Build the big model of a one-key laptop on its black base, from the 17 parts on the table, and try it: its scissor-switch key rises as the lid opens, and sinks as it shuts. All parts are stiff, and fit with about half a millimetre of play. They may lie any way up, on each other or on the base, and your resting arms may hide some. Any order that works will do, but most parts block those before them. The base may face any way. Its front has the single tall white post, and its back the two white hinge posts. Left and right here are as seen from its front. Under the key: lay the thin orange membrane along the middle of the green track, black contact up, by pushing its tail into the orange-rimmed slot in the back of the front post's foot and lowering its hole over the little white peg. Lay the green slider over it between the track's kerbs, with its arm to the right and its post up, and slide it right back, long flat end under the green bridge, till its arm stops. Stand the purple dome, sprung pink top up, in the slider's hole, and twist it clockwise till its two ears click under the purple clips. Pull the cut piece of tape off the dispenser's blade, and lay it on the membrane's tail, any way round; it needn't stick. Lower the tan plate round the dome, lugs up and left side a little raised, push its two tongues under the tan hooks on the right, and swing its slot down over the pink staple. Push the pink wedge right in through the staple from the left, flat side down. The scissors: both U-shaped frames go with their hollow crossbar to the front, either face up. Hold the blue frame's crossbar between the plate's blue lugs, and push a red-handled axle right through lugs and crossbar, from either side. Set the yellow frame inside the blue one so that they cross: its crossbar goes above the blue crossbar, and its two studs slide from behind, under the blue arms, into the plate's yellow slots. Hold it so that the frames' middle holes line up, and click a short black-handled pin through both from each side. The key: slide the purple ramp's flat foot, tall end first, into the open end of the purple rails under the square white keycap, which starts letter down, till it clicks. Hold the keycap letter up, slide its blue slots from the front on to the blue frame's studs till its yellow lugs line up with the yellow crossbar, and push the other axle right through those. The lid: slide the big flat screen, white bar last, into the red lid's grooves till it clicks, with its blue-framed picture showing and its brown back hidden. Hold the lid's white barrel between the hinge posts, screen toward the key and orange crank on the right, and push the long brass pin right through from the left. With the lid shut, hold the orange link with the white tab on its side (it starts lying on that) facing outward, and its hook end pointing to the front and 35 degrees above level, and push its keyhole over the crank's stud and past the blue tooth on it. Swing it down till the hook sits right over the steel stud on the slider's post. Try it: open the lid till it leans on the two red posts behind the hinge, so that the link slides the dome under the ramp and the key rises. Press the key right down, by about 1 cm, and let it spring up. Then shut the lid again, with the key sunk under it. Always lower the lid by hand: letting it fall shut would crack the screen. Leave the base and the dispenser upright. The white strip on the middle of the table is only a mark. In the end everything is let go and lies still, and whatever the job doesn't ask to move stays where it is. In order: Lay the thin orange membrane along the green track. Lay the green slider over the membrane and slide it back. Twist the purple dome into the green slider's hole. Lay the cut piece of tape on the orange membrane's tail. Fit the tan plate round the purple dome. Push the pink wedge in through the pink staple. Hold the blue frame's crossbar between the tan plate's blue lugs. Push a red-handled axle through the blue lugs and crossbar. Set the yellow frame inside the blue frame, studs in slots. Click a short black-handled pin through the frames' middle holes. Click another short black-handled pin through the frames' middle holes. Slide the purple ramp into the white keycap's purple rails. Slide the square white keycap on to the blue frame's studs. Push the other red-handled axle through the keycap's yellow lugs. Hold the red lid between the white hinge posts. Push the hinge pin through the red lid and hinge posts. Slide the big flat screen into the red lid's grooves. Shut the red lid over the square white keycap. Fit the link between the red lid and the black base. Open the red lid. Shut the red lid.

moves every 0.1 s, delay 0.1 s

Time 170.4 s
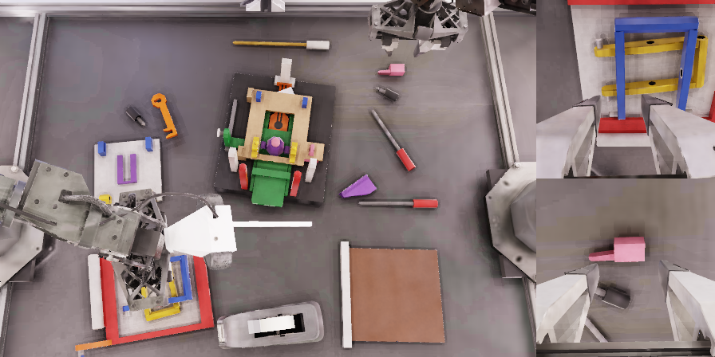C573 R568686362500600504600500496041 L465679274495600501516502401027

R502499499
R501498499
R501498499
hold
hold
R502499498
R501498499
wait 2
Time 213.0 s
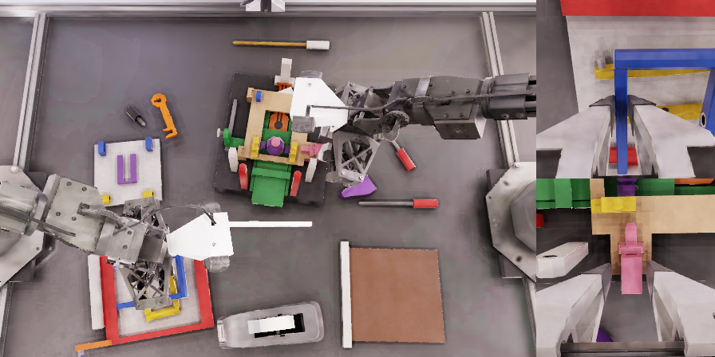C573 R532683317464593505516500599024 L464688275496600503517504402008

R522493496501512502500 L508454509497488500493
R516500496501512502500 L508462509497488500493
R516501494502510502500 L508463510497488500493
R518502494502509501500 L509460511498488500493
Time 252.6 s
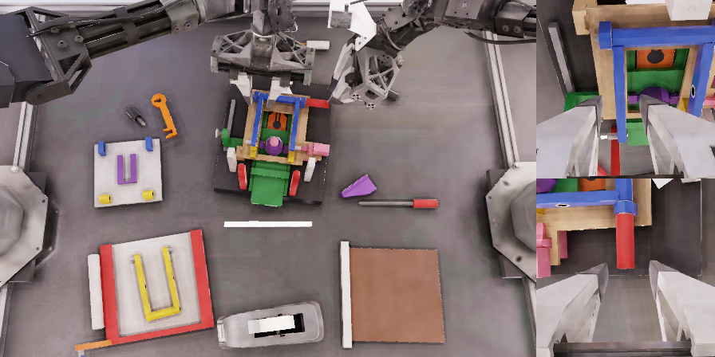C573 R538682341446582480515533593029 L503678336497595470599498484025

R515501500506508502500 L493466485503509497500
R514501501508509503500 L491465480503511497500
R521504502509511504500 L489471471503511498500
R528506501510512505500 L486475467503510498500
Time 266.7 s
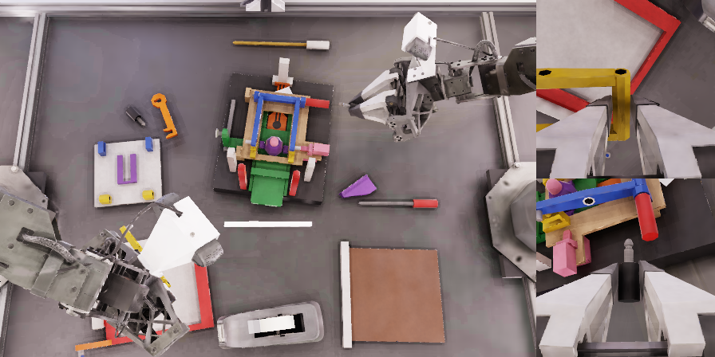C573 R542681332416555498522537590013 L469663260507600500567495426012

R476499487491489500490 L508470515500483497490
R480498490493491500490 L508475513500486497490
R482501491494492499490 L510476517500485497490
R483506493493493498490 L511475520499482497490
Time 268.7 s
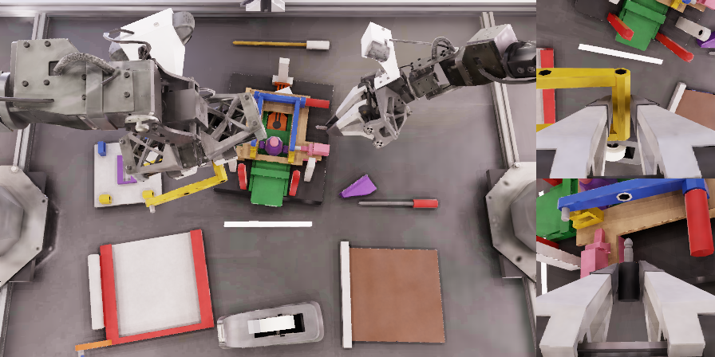C573 R535687326421557479514551585013 L492643302520597510592478532012

R494492503 L514503531500485499490
R494492502 L517503534500482498490
R495492503 L518503537499479498490
R494492503 L516502536499478498490
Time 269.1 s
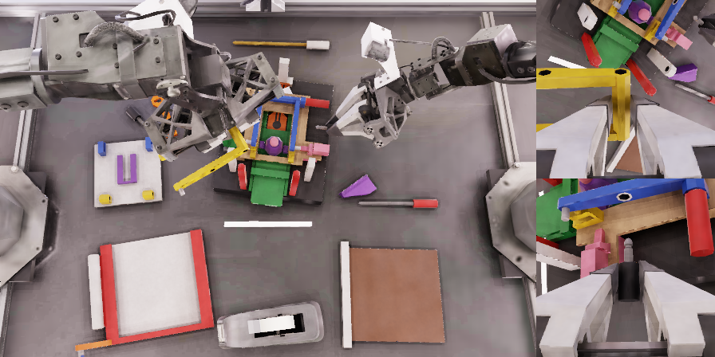C573 R535687326421557479514551585013 L497644312520597514583476551012

R495492503 L514504531499478497490
R494491503502500503490 L512504526500479497490
R494491503501500503490 L513507528500479497490
R495492503 L515511530500480497490
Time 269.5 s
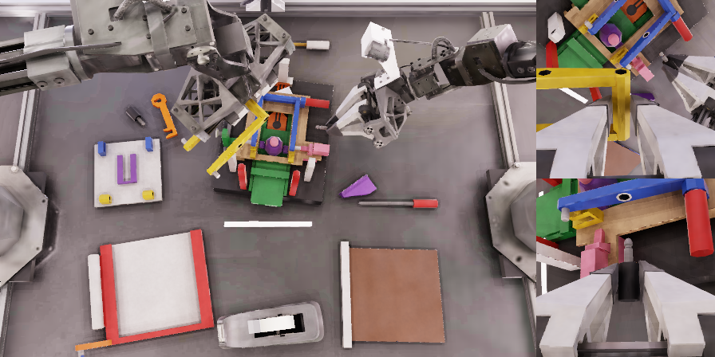C573 R535687326421557479514551585013 L502645320519597517566474571012

R495492502 L515519533499480497490
R494492502502499503490 L515525534499481497490
R495492502502499502490 L512524527500485498490
R495492502 L509527522500485498490
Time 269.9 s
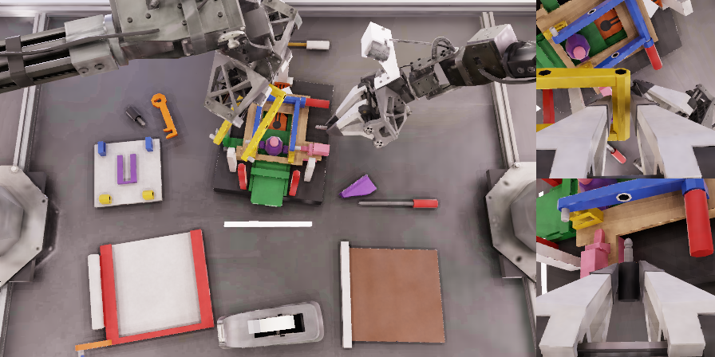C573 R535687326421557479514551585013 L507652330518596520547474584012

R494492503501500503490 L508532519500485498490
R494491503501500503490 L505530516500487499490
R494491502501500503490 L502530515499487500490
R494492503501500503490 L500529513499488500490
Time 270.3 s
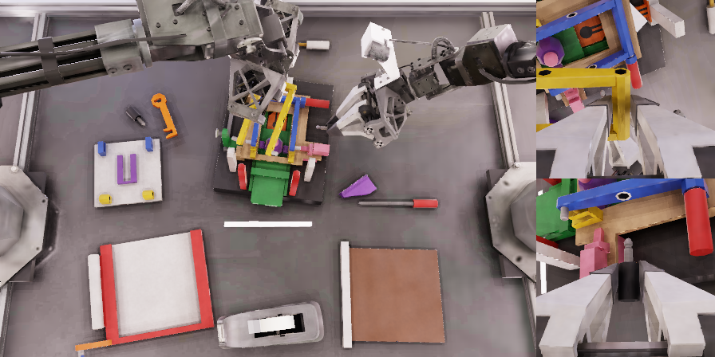C573 R535687326421558479514551585013 L510660334518596523532473591012

R494492503502500503490 L500527512499489500490
R494491503502500503490 L499523511500490500490
R494492502501499503490 L498516509500493501490
R495492502502499503490 L498514507500495501490
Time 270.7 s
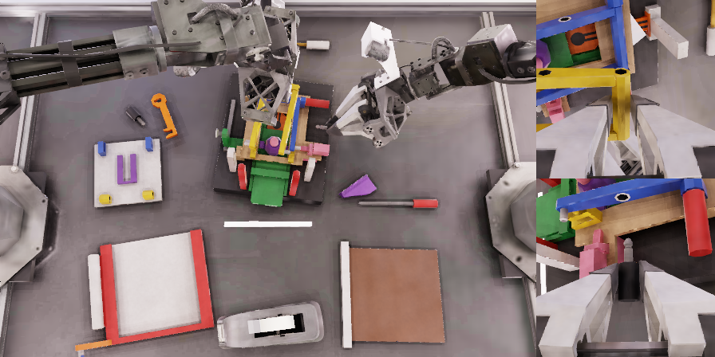C573 R535687327421558479514551585013 L511666336517596524521473594012

R495492502502499503490 L497513507500495501490
R495491503502499503490 L497514508500494501490
R495492502502499503490 L497514508500494501490
R495492503502499503490 L497514507499495501490
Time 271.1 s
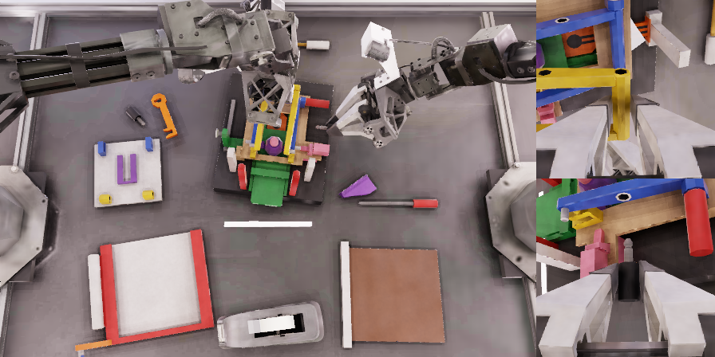C573 R535687326421557479514551585013 L512669338516596525516473595012

R494491503502499503490 L497512507500496501490
R494491503502500503490 L497508504
R495492503502500503490 L497506501499499501490
R494491502502499503490 L497505501
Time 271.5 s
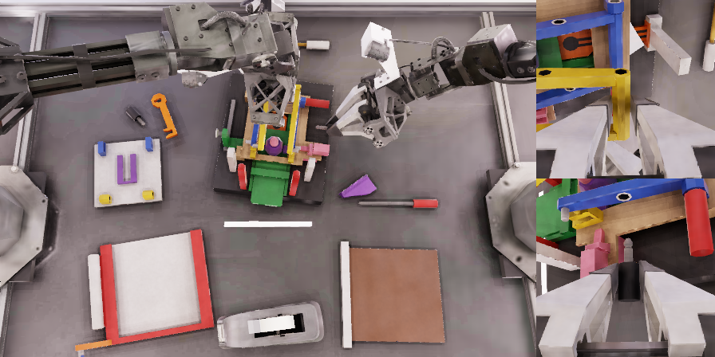C573 R535687327421557479514551585013 L512670338516595525513473595012

R495492501502499502490 L497506501
R495492502502499502490 L496505502
R494491503502499503490 L496506502
R494491502502499503490 L496505503
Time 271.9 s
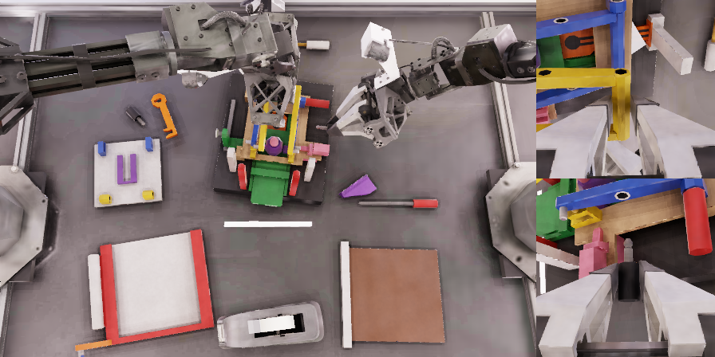C573 R535687326421558479514551585013 L512670338516596525513473595012

R494491503502500503490 L496505502
R494491502501500503490 L496505503
R494491502501500503490 L496505502
R495492502501499503490 L496505503
R494491503502499503490 L497505502
R495492502502500503490 L496505502
R494491503502500503490 L496505502
R495492502501500503490 L496505502
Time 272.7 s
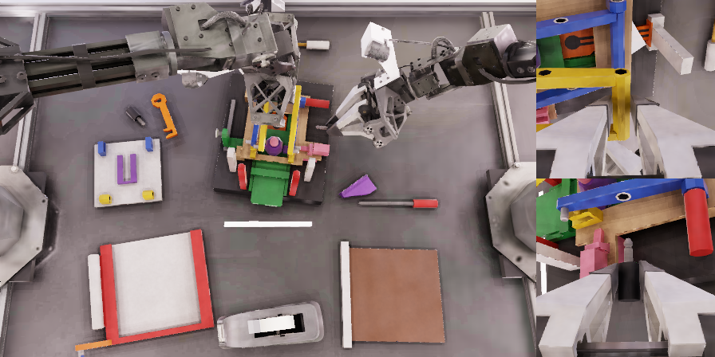C573 R535687327421557479514551585013 L512671338516596525513473595012

R495492502502499503490 L496505502
R495492501502499503490 L496504502
R494491503502499503490 L496513503500499503490
R495492502502499503490 L495519502500499505490
R495492502502499503490 L495521502500499505490
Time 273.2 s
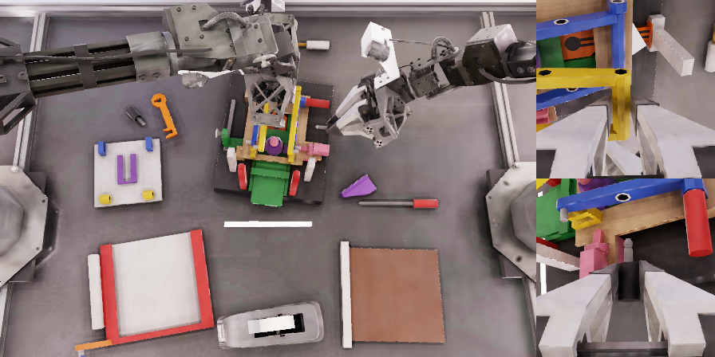C573 R535687327421558479514551585013 L512673338514596525513473595012

R495491502501500503490 L496516502
R495492502 L496514502
R495492503502500503490 L496513501
R495492502502499503490 L494507503501500501490
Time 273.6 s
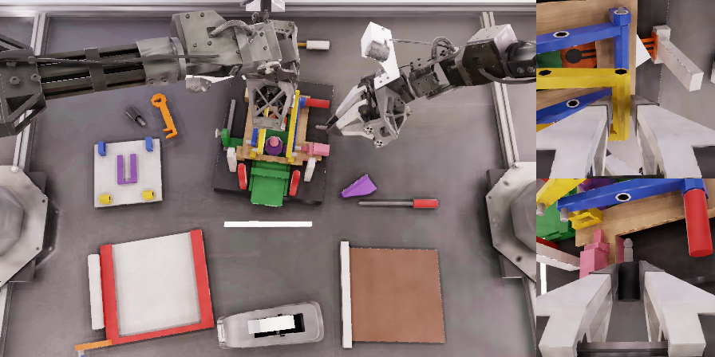C573 R535687327421557479514551585013 L512676338513596525513473595012

R495491503502499503490 L492502504
R495492502502499503490 L491502505
R495492502501499503490 L491501505
R495492502 L494504503501499502490
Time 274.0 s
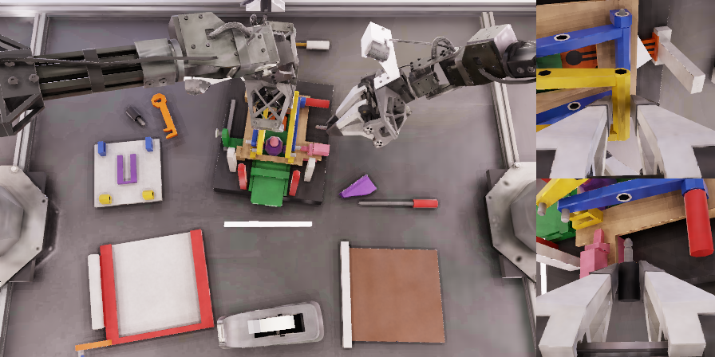C573 R535687326421557479514551585013 L511676338513596525513473595012

R495492503 L497505501501499504490
R495492503 L500505500501499504490
R495492503502500502490 L502507499501499506490
R495492503 L502506499501499507490
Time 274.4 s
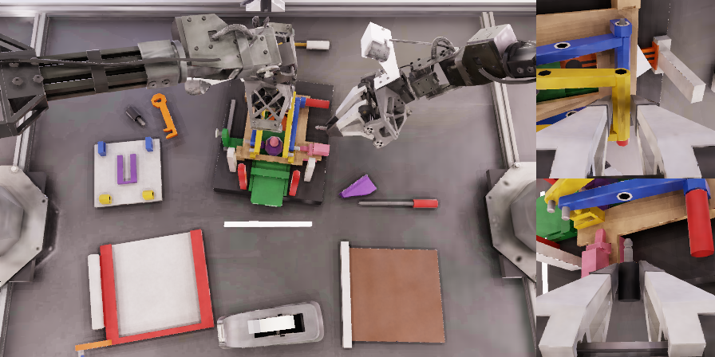C573 R535687326421557478514551585013 L511678339509596526513473595012

R495492503502500503490 L502504499501499505490
R494491502502499503490 L501502499
R494491502502499503490 L499500501
R495492502502499503490 L498500502500500500490
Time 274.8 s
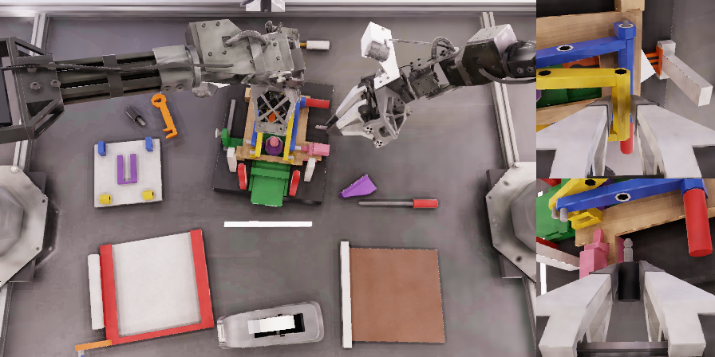C573 R535687327421558479514551585013 L511679339505596527514473595012

R494491502502499503490 L498501501
R495492502502499503490 L498499501
R495491502502499503490
R494491502501500503490
R495491502502499503490 L498499501
R495491502502499503490 L498500501
R495491503501500503490 L498500501
R494491502502499503490
R495491502502499503490 L498500501
R494491503502500503490 L499499501
R494491502502499503490
R495491502501500503490 L500498501
R495492503502500503490
R495491502502499503490
R495492502502499503490 L501500500501499501490
R495492502502499503490 L502502500502499502490
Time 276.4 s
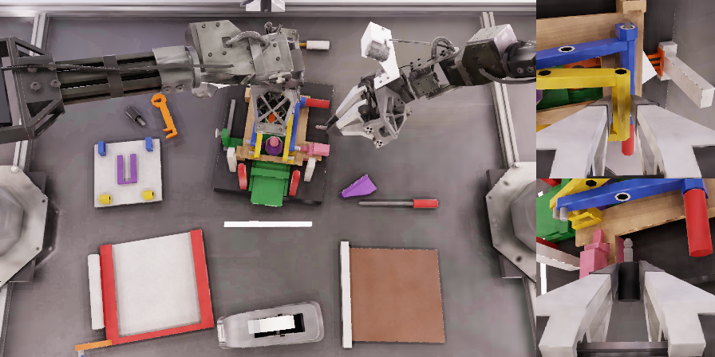C573 R535687327421558479514551585013 L510679338504596527513473595012

R495491503502500503490 L501507499502499502490
R494491502501500503490 L499511499501500503490
R494491503502499503490 L499512499
R495491502501500503490 L498513500
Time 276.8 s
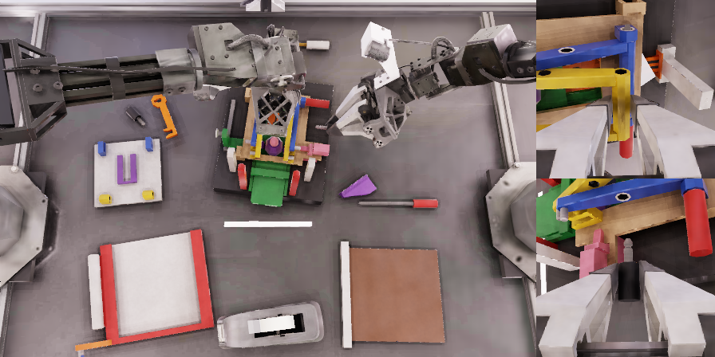C573 R535687327421558479514551585013 L511680339503596528512472595012

R495491502501500503490 L498512501
R494491503502500503490 L498513501
R495492503502499503490 L497514501
R495492502502499503490 L497512501
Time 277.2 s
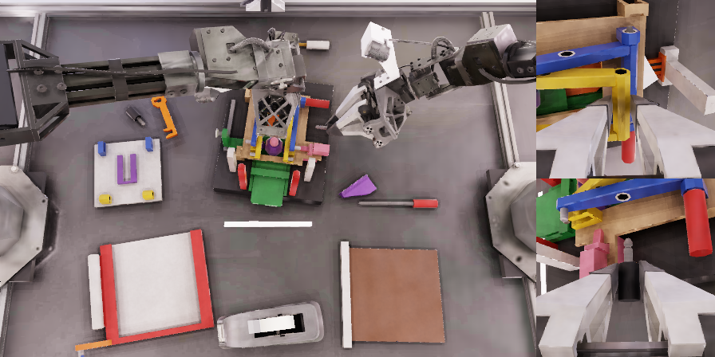C573 R535687327421558479514551585013 L511682339503596528513472595012

R494491502502499503490 L497510501
R495492502502499503490 L498506501500500501490
R495492502502499503490 L500503501
R495492502502499502490 L500502502
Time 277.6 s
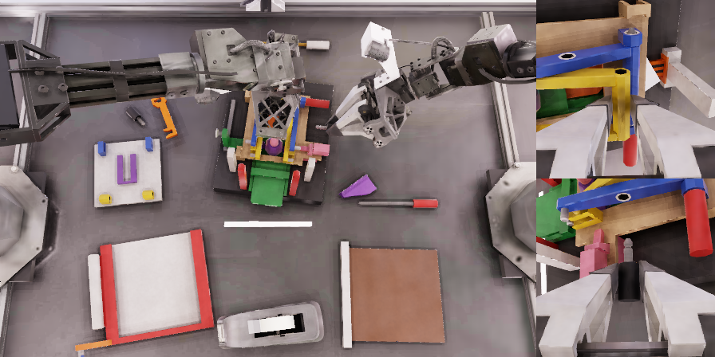C573 R535687326421557479514551585013 L511682339503596528513472595012

R495492502501500503490 L500502501
R495491503501500503490 L499503501
R495491503501500503490 L499503501
R495492503502499503490 L500502501
R495492502502499503490 L500502501
R495492502502499503490 L499503501
R495492502 L500503501
R495492503 L500502501
R495492503502500502490 L500502501
R495492503 L499502501
R495492502502499503490 L499503501
R495491502502499503490 L500504501
R494491502501499503490 L500502502
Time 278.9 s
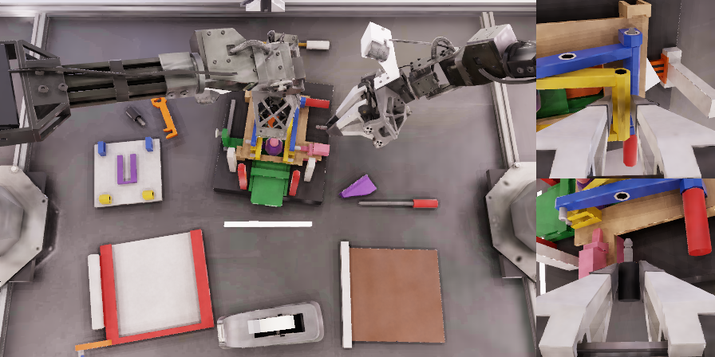C573 R535687326421558479514551585013 L511682339503596528513472595012

R494491503502499503490 L499503501
R495491502502499503490 L499503501
R495491502502500503490 L500503501
R494491503502500503490 L501504504499500500490
R494491503502500503490 L501504508
R495492502502499503490 L501504510499501499490
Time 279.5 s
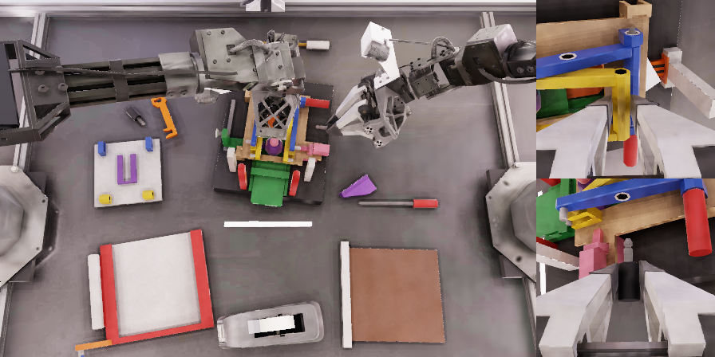C573 R535687327421558479514551585013 L511682339503596527513473595012

R494491501502499503490 L501504510
R495492501502499503490 L500505511498500500490
R495491502501499503490 L499505513
R495491502501499503490 L499505514498499501490
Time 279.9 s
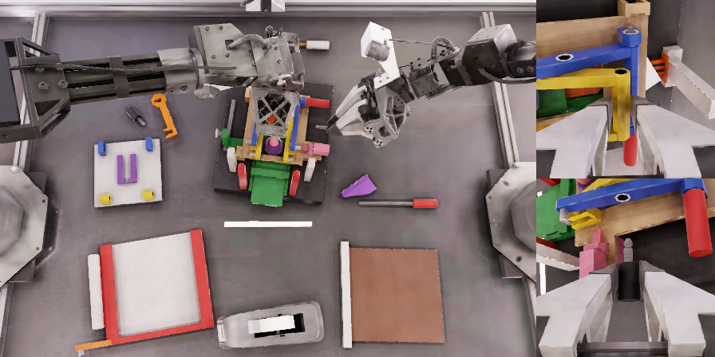C573 R535687327421558479514551585013 L511683340505597525514475596012

R495492502502500503490 L500505514
R494491503502500503490 L500505512
R495492503502500503490 L499504508
R495492502502499503490 L499502508
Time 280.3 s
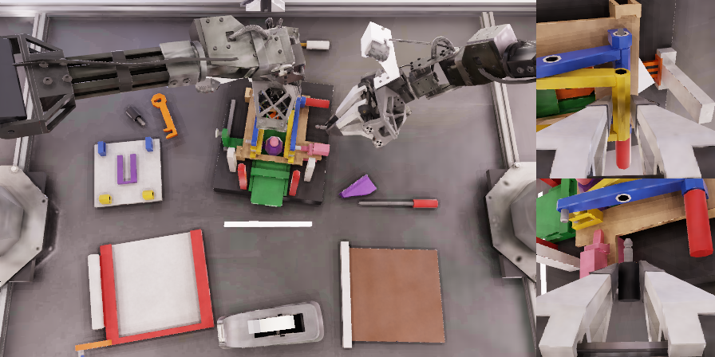C573 R535687327421557479514551585013 L511683341504597524514476596012

R495491502502499503490 L499502506
R495492502502499503490 L499502506
R495491502502499503490 L499502506
R495491502502499503490 L500501507
R495492502502499503490 L500502506
R495492502502499503490 L500501506
R495492502 L499502507
R495491502501499503490 L500501505
R495492502 L500502505
R495492502502500503490 L500502505
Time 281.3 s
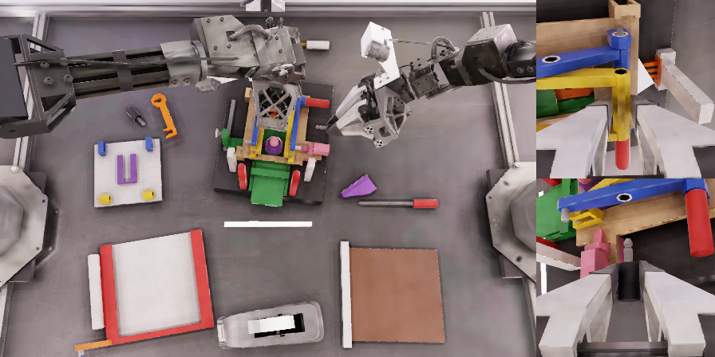C573 R535687326421557478514551585013 L511683341504597524514476596012

R495492502502500503490 L500502505
R495492503502500503490 L499502505
R495492502 L499502505
R496492502 L499502506
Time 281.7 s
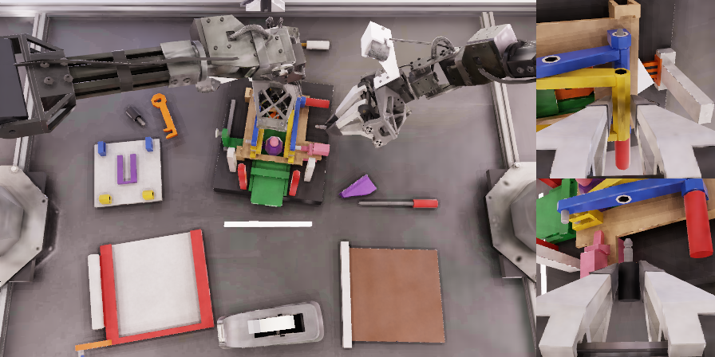C573 R534686327421557479514551585013 L511683341504597524514476596012

R495492502502499502490 L499501506
R490491503501499503490 L499503508499499500490
R484490504501500504490 L500505509497499500490
R485491503501500504490 L500504509
R485493501501500503490 L499502508
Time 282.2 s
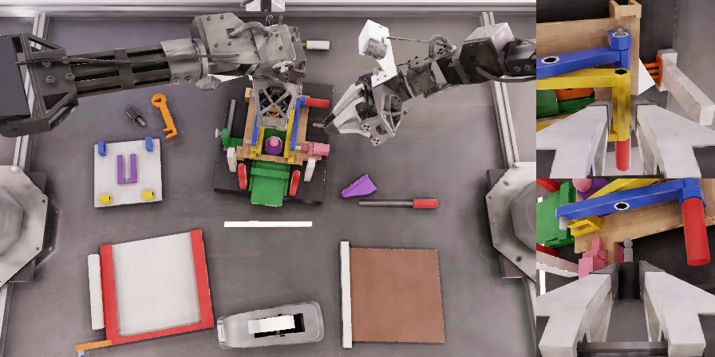C573 R533686327420557479514551585013 L511684341504598521514479597012

R485493502 L500501507
R484493502 L499502506
R484493502 L499501507
R487493502 L499501507
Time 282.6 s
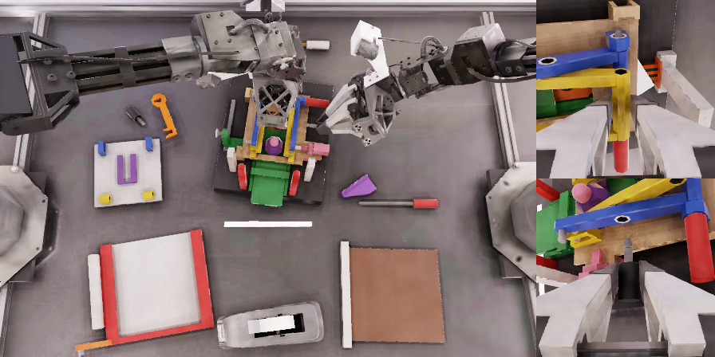C573 R530687327420557479514551585013 L511684342504598521514479597012

R490492502 L500501506
R492491501 L500500504501500500490
R495493500501499502490 L500501504
R497494499 L501500504
R497494499 L500500504
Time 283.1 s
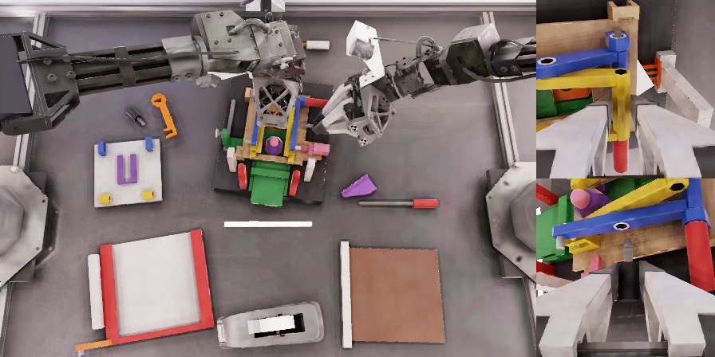C573 R529687328420557479514551585013 L511684342504598521514479597012

R497494499 L500501503
R497494499 L500501504
R497494499 L501500504
R497494499 L500501504
R497494500 L500500504
R497494499 L500501503
R497493499 L500501503
R497494499 L500500503
R497494500 L500501503
R497494499 L500500504
R497494499 L500501503
R497494499 L500501503
R497494500 L500501503
R497493500 L500500502
R497494499 L500501503
R493489499502498503490 L500501502
R489483499503497504490 L500501502
R489484499503497504490 L500501502
R490484500503498505490 L500500502
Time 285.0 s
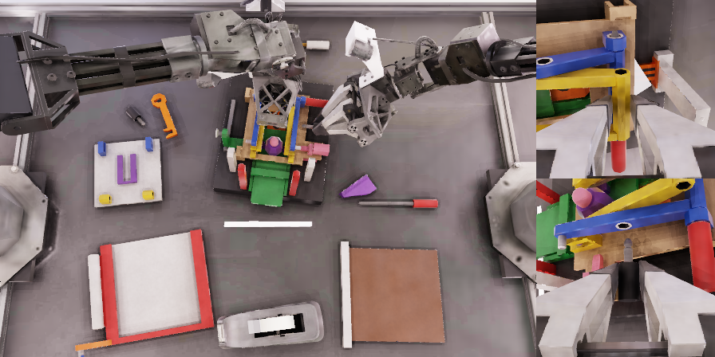C573 R528687327421557478513551585013 L511684342504598521514478597012

R492486501503498504490 L500501502
R493486501502499504490 L500500502
R494489501502499504490 L500501502
R496491502501500503490 L500501502
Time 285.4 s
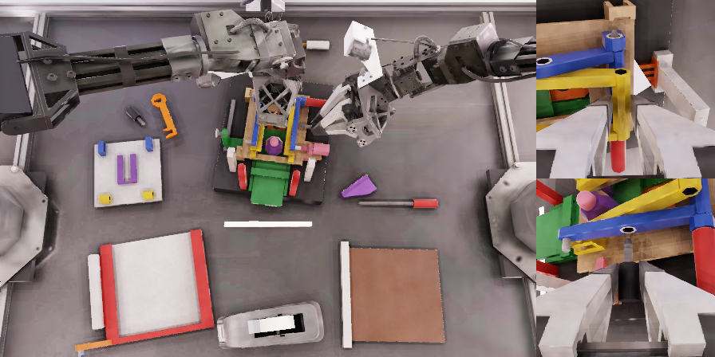C573 R528686327421557478513550585013 L511684342504598521514478597012

R497494501 L499501502
R498494502
R498494502
R497494501 L500501502
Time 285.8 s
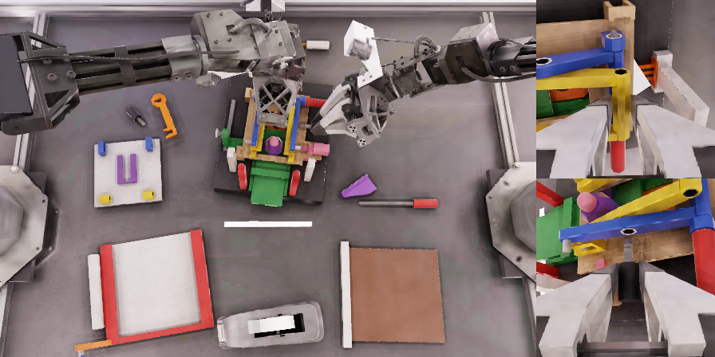C573 R528686327420557478513550585013 L511684342504598521514478597012

R498495501
R498494501
R498494501
R498494502
R498494501
R498494501
R498494501
R498494501
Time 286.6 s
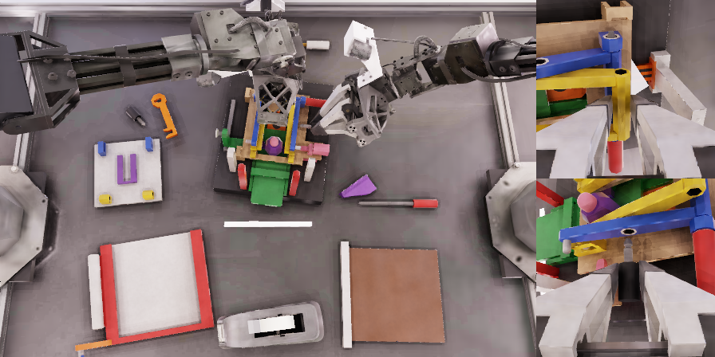C573 R528686327420557478513550585013 L511684343504598522513478597012

R498495500
R497494501
R498494501
R498494501
R497494501
R498494500
R494489502501501503490 L499500497
R490485504502501504490 L499500495
R489483503502501504490 L498500495
R489487503502500504490 L498500495
R489490502501500503490 L499500494
R488490501501499503490 L498500495
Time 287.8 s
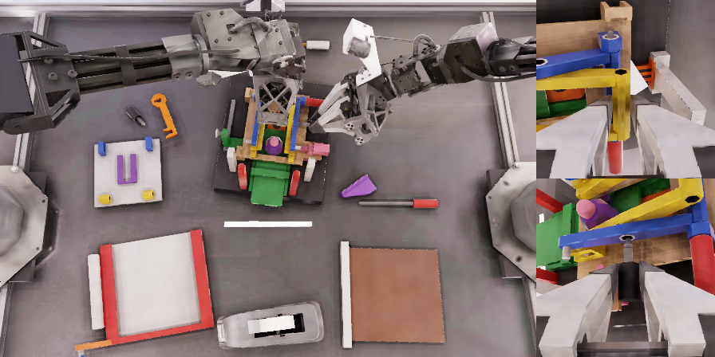C573 R527686328420556480514551585013 L511684343504598522513478597012

R489492501 L499500495
R490490501502499503490 L499499497
R492491501501499503490 L499499498
R495492501 L499499498
